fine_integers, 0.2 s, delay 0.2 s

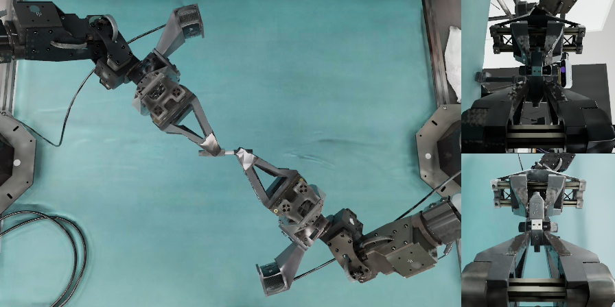R -48 -23 260, 64 75 15, -20 -2 98, 13. L -27 23 265, -67 -72 -17, -21 -3 98, 16. Camera -154 4 794, 21 -1 -98, -2 -100 1
-4762,-2267,26003,4853,16553,18271,1299,-2724,2281,26485,15907,-7535,-4507,1643

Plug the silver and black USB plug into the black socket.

-4833,-1933,26082,4869,16563,18262,0,-2709,2282,26482,15909,-7531,-4505,0
